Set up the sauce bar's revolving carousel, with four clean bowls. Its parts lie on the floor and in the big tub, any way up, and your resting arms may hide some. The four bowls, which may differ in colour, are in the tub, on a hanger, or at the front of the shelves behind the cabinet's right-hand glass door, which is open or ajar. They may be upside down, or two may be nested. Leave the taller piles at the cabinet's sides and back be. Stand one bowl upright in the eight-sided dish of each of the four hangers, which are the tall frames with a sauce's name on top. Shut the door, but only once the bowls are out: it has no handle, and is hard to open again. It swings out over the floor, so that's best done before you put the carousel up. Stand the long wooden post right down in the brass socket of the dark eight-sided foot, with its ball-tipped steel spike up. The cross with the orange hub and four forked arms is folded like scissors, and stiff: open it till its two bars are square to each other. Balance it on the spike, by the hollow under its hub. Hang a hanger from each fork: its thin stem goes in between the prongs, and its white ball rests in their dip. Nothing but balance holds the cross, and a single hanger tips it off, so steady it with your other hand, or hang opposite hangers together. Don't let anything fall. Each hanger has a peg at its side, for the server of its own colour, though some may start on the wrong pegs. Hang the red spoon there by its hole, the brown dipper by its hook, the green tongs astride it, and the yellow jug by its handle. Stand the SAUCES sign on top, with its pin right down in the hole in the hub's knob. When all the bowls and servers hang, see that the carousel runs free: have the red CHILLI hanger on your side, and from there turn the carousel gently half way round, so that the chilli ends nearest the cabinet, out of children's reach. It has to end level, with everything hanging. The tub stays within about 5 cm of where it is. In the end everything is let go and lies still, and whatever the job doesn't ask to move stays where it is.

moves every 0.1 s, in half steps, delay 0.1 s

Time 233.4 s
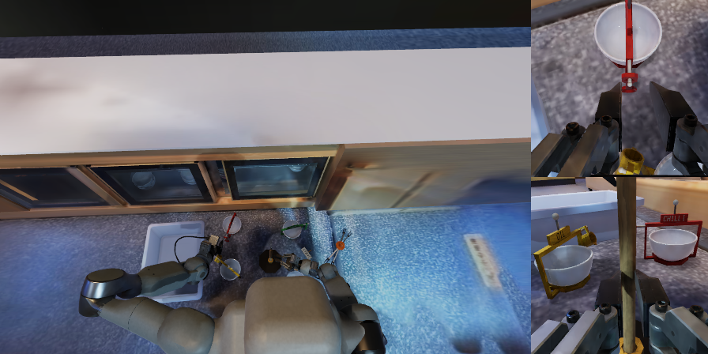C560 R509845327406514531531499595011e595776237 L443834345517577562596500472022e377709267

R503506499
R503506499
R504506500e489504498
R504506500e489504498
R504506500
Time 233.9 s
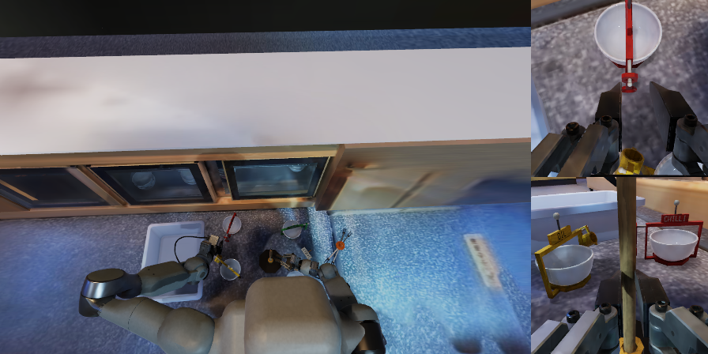C560 R509845327406514531531499595011e594776236 L443834345517577562596500472022e377709267

R504506500
R504506500
R500500500
hold
hold
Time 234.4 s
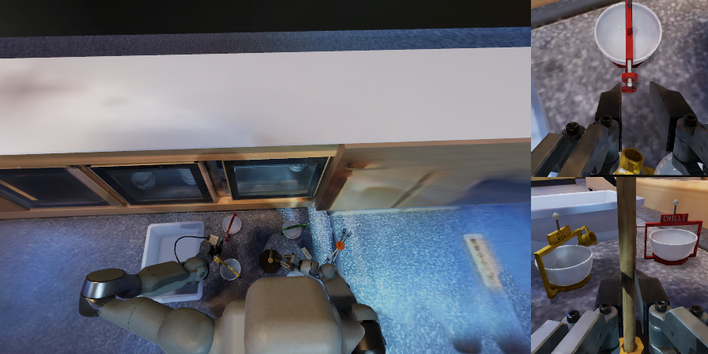C560 R509845327406514531531499595011e594776236 L443834345517577562596500472022e377709267

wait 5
R500504500
R500506500
R500506500
R500506500
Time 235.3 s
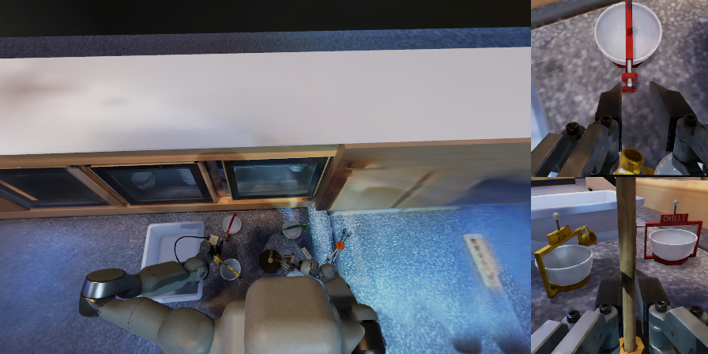C560 R509845327406514531531499595011e594776236 L443834345517577562596500472022e377709267

R500504500
R500502500
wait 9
R500504500
R500504500
R498504499
R498504499
R499504502
R499504502
hold
R501502503
hold
hold
R502502501
hold
R502502501
R503502499
R501500498
hold
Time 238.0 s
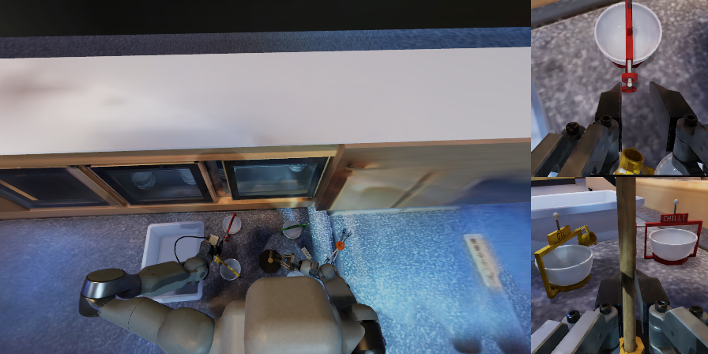C560 R509845327406514531531499595011e594776236 L443834345517577562596500472022e377709267

R501504498
R498508499
R498508499
R497506501
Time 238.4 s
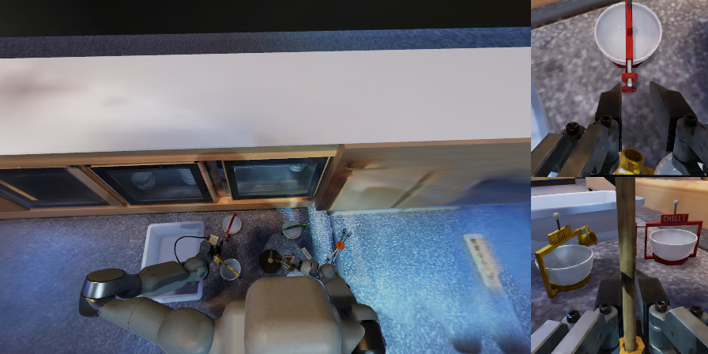C560 R509845327406514531531499595011e594776236 L443834345517577562596500472022e377709267

R497504501
R497504501
R498502503
hold
R498500503
R500498504
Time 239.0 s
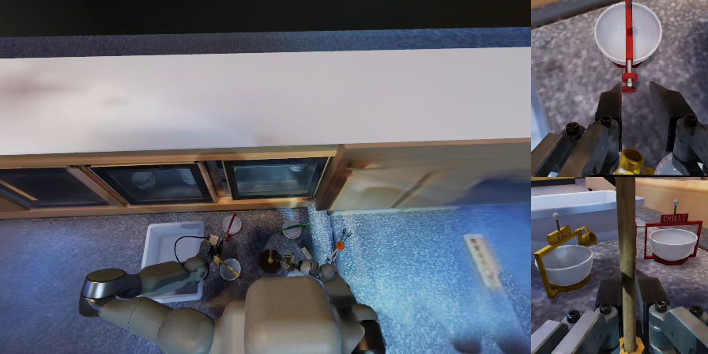C560 R509845327406514531531499595011e594776236 L443834345517577562596500472022e377709267

R501498503
hold
R502502504
R503506502
R503506502
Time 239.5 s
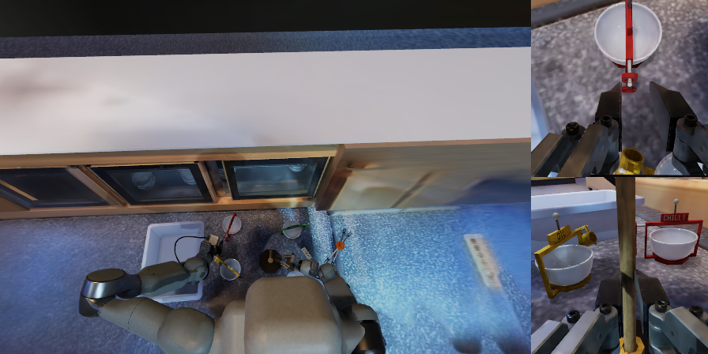C560 R509845327406514531531499595011e594776236 L443834345517577562596500472022e377709267

R503504502
R502504501
R503504499
R503502499
R501502498
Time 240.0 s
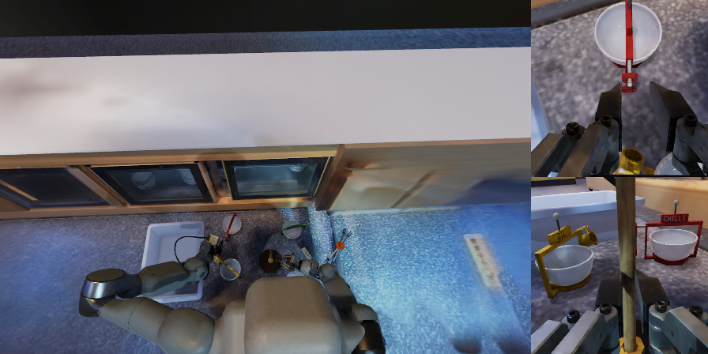C560 R509845327406514531531499595011e594777236 L443834345517577562596500472022e377709267

R501504498
R500506500
R498506499
R497506501
R497506501
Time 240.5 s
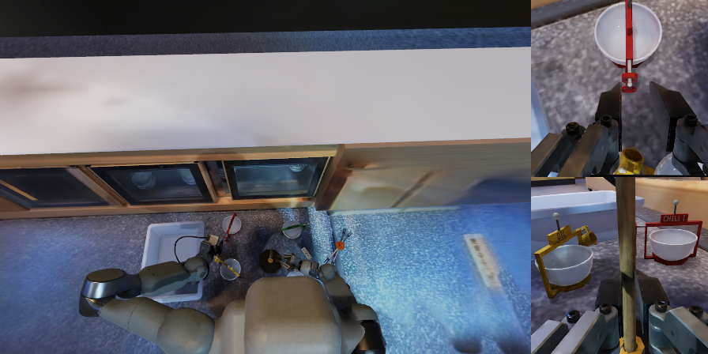C560 R509845327406514531532499595011e594776236 L443834345517577562596500472022e377709267

R499504502
R499502502
R498500503
hold
R501500503
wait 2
R502500504
R503500502
R503502502
R504502500
R503502499
R503504499
R503504499
R501504498
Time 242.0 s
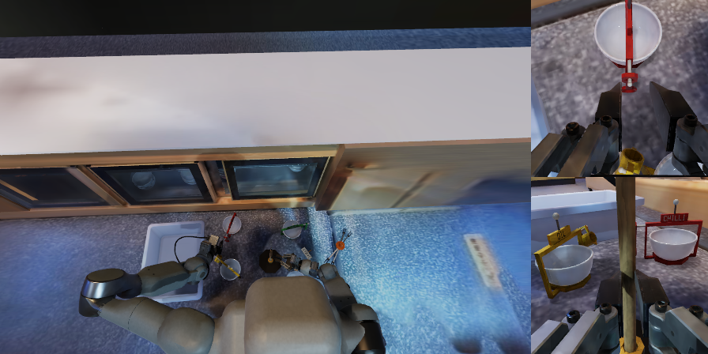C560 R509845327406514531531499595011e594776236 L443834345517577562596500472022e377709267

R501504498
R500506500
R498506499
R497504501
R499504502
R499504502
R498502503
R498502503
R500502504
R500500504
R501500503
R502498504
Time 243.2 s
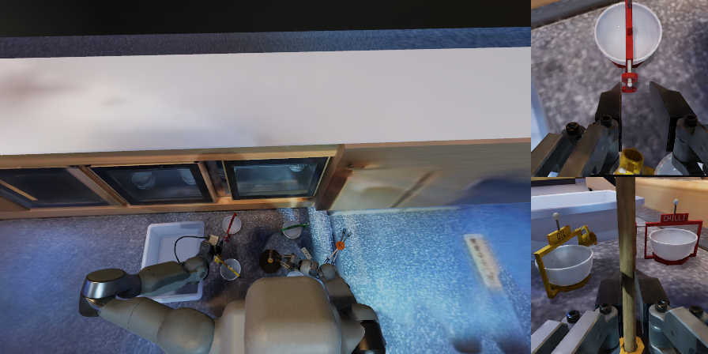C560 R509845327406514531531499595011e594776236 L443834345517577562596500472022e377709267

R502498504
R503502502
R503506502
R503506499
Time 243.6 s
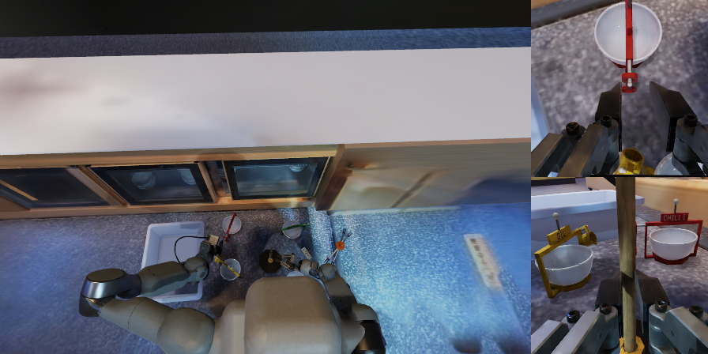C560 R509845327406514531531499595011e594776236 L443834345517577562596500472022e377709267

R502506501
R502504501
R500504500
hold
R498504499
hold
R497502501
hold
R497500501
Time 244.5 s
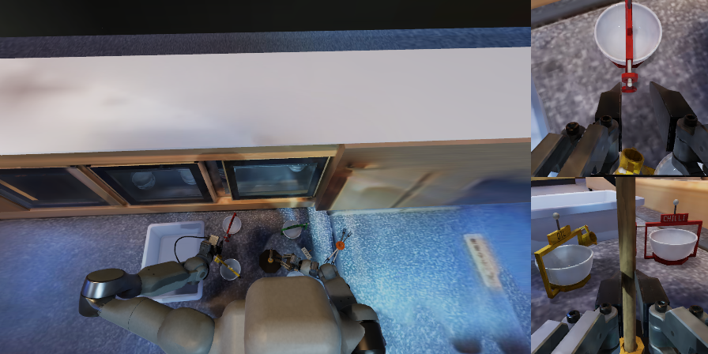C560 R509845327406514531531499595011e594776236 L443834345517577562596500472022e377709267

R496500502
R498500503
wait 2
R501500503
hold
R502500504
R502502504
R503504502
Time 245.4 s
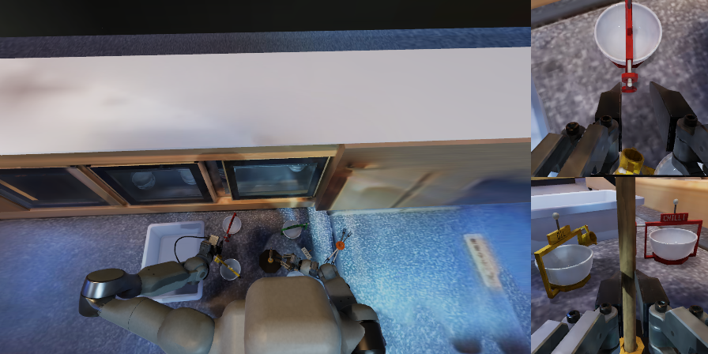C560 R509845327406514531531499595011e594776236 L443834345517577562596500472022e377709267

R502506501
R502506501
R502504501
R500502500
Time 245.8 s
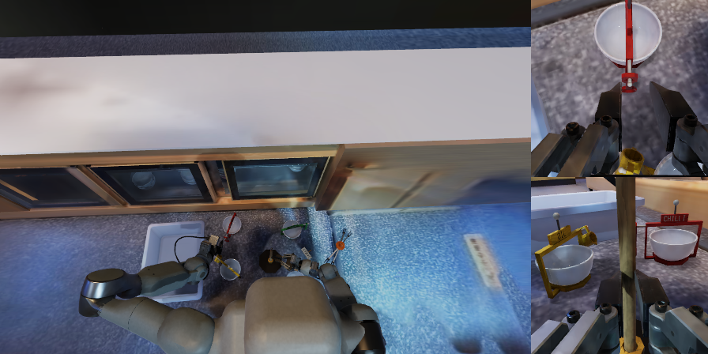C560 R509845327406514531531499595011e594776236 L443834345517577562596500472022e377709267

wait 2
R498502499
hold
R497502501
R497504501
R497504501
R496502502
R498502503
R498502503
R500500504
R500500504
hold
R501498503
R503498502
hold
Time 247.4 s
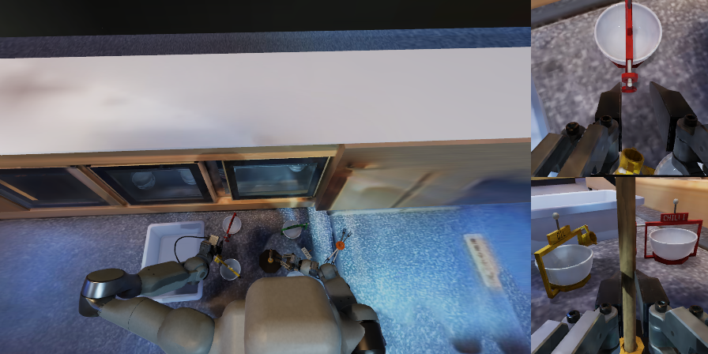C560 R509845327406515531531499595011e594776236 L443834345517577562596500472022e377709267

R502502501
R502506501
R500508500
R500508500
R498506499
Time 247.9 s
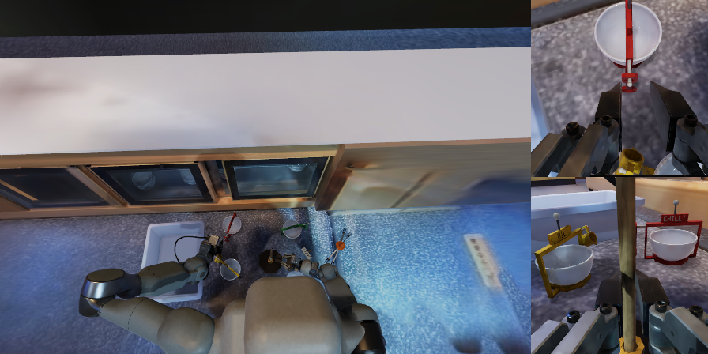C560 R509845327406514531531499595011e594776236 L443834345517577562596500472022e377709267

R498504499
R497502501
R497500501
hold
R497500501
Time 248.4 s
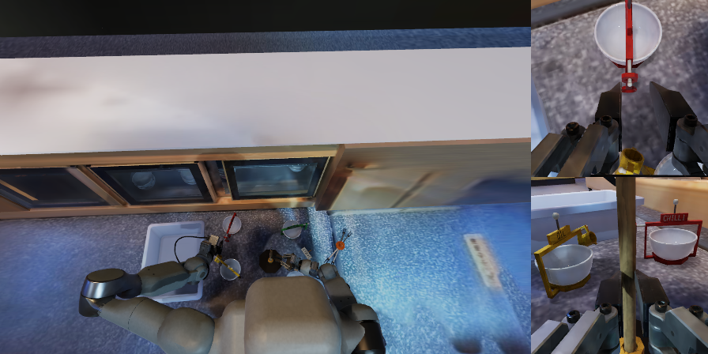C560 R509845327406514531531499595011e594776236 L443834345517577562596500472022e377709267

hold
R496500502
R498502503
hold
R498500503
R501500503
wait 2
R502500501
R502502501
hold
R503502499
R501504498
hold
R499504497
R498504499
R498504499
R498504499
R497502501
R497502501
R497502501
R496502502
hold
R498500503
hold
R501500503
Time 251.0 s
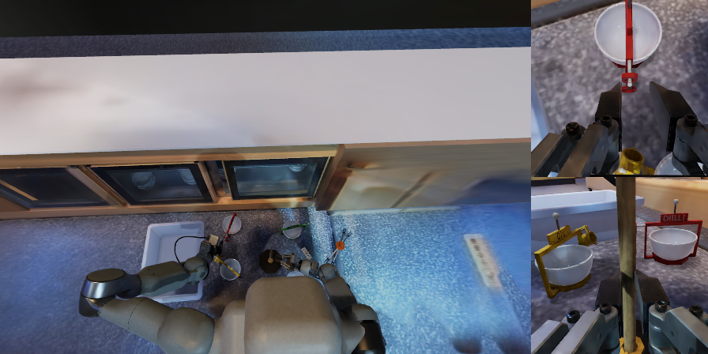C560 R509845327406514531531499595011e594776236 L443834345517577562596500472022e377709267

R501498503
R500500500
hold
hold
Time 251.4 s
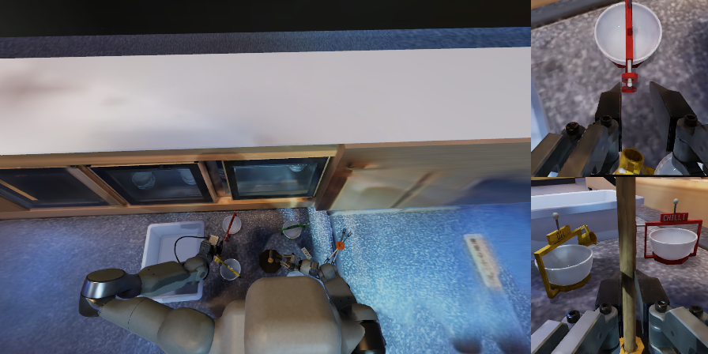C560 R509845327406514531531500595011e594776236 L443834345517577562596500472022e377709268

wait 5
L513506494501504498500
L526512487504508498500
L547524474504516498500
L560530465504520498500
L579538456505524496500
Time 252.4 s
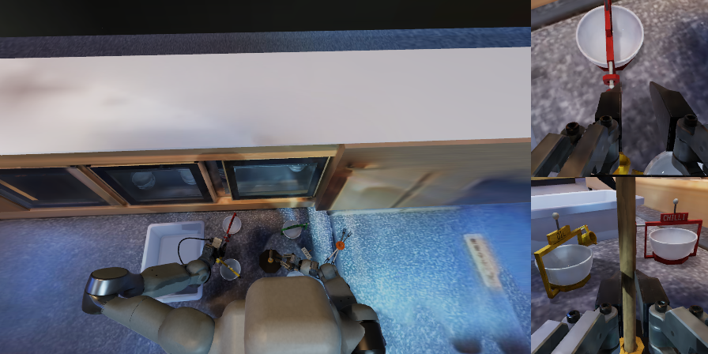C560 R509845327406514531531500595011e594776236 L450836342524574563594500465022e378712270

L590544449506528494500
L595548444506530494500e524556519
L591550444505530496500e527560513
L587544451505528496500
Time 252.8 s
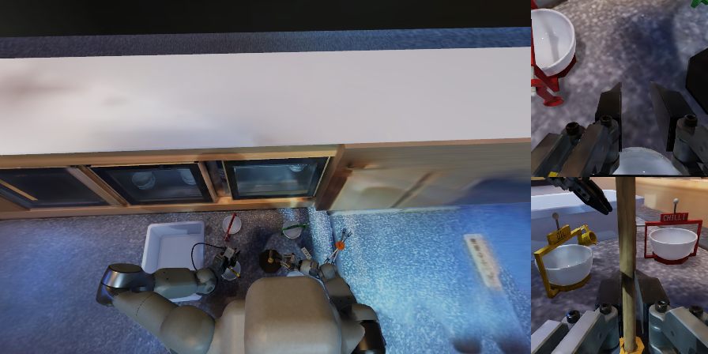C560 R509845327406514531531500595011e594776236 L469843333539569560584499446022e383720275

L585540457506526494500
L580540459506524494500
L578542453506526497500
L567536460505522499500e529546505
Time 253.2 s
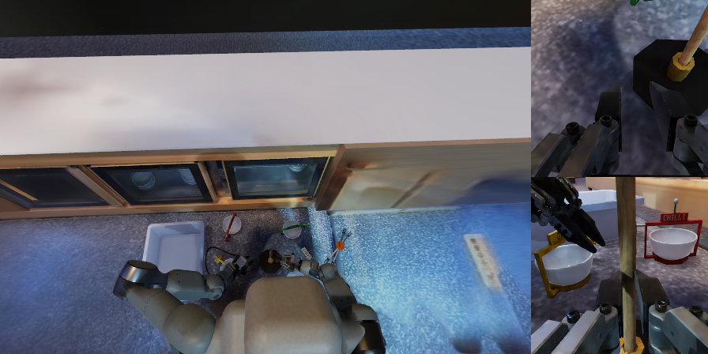C560 R509845327406514531531500595011e594776236 L487851324553565555572499431022e390730280

L556532468504518498500e524542498
L540522479502512497500
L531516486504510498500
L517508494503506499500
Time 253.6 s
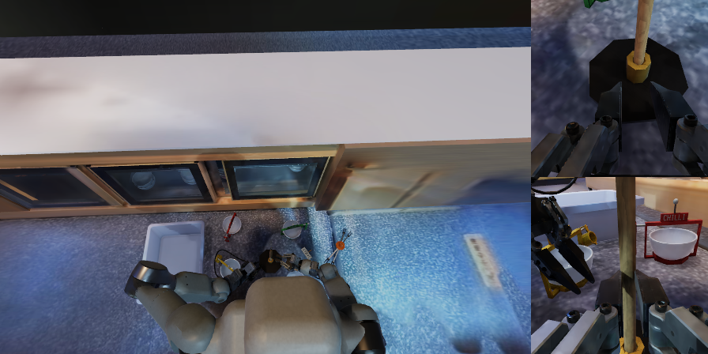C560 R509845327406514531531500595011e594776236 L497856318561562550563500423022e395738281

L505506496
L499504497
L501504498
hold
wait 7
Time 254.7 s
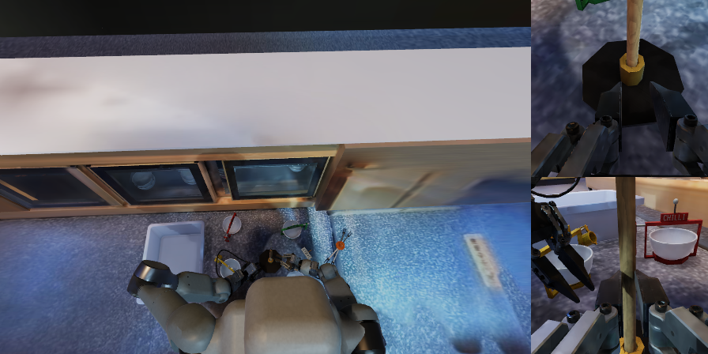C560 R509845327406514531531500595011e594776236 L499857318562561549562500421022e396739281

R500498500
R500496500
R500494500
R502494501
R501496503
R501496503
